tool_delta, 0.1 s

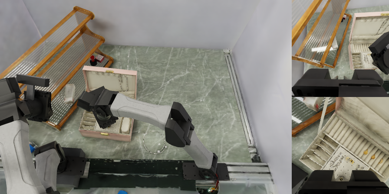R -127 829 349, -16 95 28, 86 0 51, 7. L -326 683 332, 11 77 62, 99 0 -17, 16. Camera 922, 4 85 52, 100 -4 0

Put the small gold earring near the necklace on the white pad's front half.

R499500500500500500497 L500500500500500500501
